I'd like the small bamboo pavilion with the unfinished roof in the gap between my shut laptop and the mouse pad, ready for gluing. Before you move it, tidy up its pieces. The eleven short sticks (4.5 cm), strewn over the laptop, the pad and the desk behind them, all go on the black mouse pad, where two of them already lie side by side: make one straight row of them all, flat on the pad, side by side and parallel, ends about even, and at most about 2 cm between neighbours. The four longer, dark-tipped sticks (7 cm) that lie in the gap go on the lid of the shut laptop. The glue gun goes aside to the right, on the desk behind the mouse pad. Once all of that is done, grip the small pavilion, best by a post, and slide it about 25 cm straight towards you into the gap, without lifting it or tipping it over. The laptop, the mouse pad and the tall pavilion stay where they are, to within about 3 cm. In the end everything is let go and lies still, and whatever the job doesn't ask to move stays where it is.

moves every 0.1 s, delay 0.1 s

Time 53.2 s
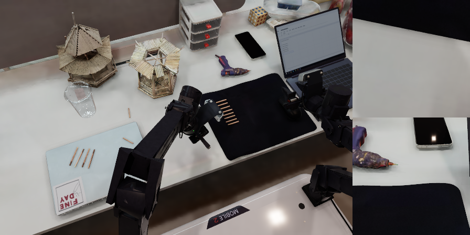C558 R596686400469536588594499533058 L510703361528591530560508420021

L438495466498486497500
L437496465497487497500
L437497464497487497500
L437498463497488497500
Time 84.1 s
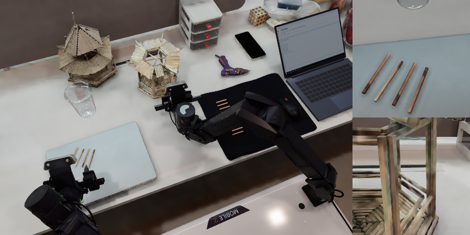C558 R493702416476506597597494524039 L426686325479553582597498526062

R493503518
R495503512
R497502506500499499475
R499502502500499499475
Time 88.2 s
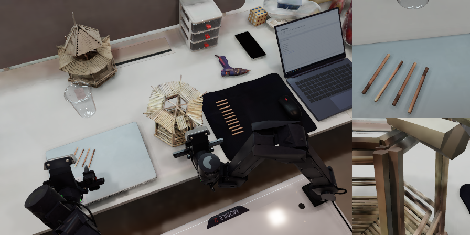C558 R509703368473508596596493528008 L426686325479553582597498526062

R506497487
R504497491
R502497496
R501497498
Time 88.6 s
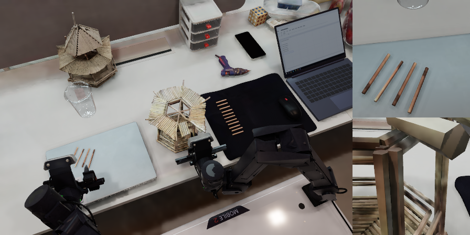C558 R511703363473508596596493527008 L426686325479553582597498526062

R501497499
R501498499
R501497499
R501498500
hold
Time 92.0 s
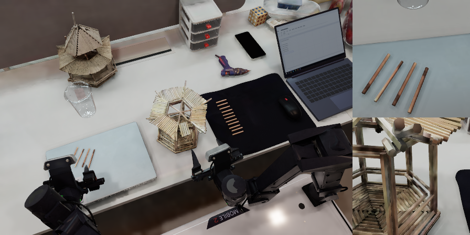C558 R519696348460511591592496540087 L426686325479553582597498526062

done
